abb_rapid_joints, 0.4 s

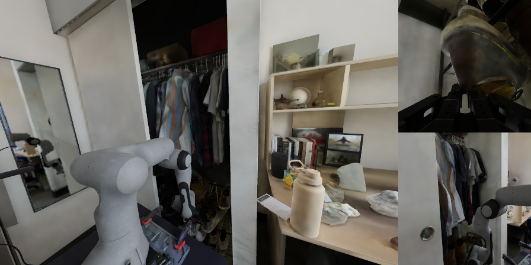R joints 9 92 1 -78 -113 134 -55, 554 -7 -348, 49 -58 -66, 78 62 4, 7. Camera -133 -413 494, 84 52 -17, 52 -85 -7
MoveAbsJ [9.4,91.7,1.0,-78.5,-112.6,134.3,-54.8], vmax, fine, tool0;
g_MoveTo 6.9;

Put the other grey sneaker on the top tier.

MoveAbsJ [9.5,91.5,1.0,-79.6,-112.8,134.0,-54.2], vmax, fine, tool0;
g_MoveTo 0.3;
